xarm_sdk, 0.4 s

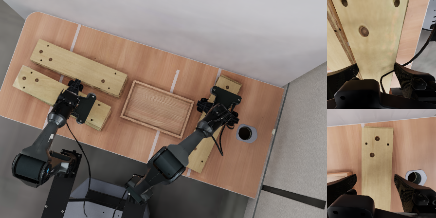R 378 -333 66, 21 -4 -98, -10 -99 2, 99. L 226 212 86, 7 26 -96, -99 9 -5, 91. Camera 137 -197 1521, 12 4 -99, 33 -94 0
right.set_servo_cartesian([377.9, -333.2, 66.2, 179.0, -12.3, -5.5])
right.set_gripper_position(839)
left.set_servo_cartesian([226.2, 212.4, 86.4, -177.2, 15.3, -94.6])
left.set_gripper_position(779)

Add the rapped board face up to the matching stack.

right.set_servo_cartesian([372.9, -333.7, 58.8, 180.3, -9.9, -6.8])
right.set_gripper_position(850)
left.set_servo_cartesian([217.3, 216.3, 79.9, -180.4, 16.0, -96.8])
left.set_gripper_position(433)
